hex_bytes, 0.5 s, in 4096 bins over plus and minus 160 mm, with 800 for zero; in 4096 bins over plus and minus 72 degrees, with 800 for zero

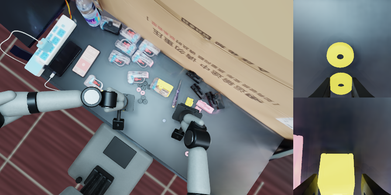R 160 813 15, 16 92 35, -92 0 39, 35. L -111 818 41, 0 100 1, -99 -1 10, 18. Camera 834, -1 100 8, 100 1 0

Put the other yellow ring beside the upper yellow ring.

800800800800800800B898008037F48027FC7F9795
